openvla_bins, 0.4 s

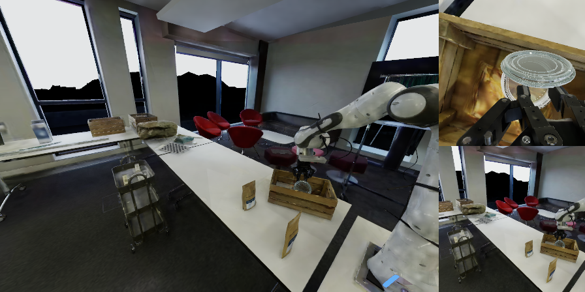R 508 225 922, -6 100 6, -99 -7 13, 32. Camera 703, 1 -93 -37

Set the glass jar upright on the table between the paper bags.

128 131 145 126 144 136 93
